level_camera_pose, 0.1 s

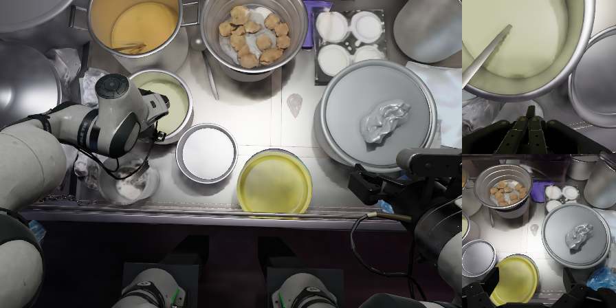R 264 516 40, 1 87 49, 100 0 -3, 89. L -275 918 167, -5 99 -15, 96 0 -29, 0. Camera 1113, -1 99 13, 100 1 0
R566629260501587549600500497089 L431729292495599485596500471000

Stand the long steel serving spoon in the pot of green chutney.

L432729292495599486596501471033
